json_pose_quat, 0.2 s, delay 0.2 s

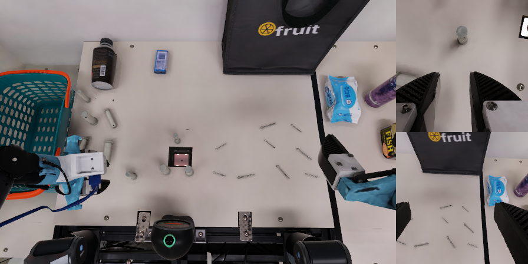R 199 -282 332, 77 2 -64, 4 -100 2, 96. L 179 229 75, 7 -33 -94, -99 -14 -2, 32. Camera 107 -24 691, 29 1 -96, 1 -100 -1
{"right": {"position": [0.199, -0.282, 0.332], "rotation": [0.002, 0.904, 0.023, 0.426], "gripper": 0.096}, "left": {"position": [0.179, 0.229, 0.075], "rotation": [0.104, 0.741, -0.649, 0.138], "gripper": 0.032}}

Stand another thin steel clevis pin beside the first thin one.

{"left": {"position": [0.173, 0.229, 0.073], "rotation": [0.112, 0.742, -0.648, 0.129], "gripper": 0.033}}
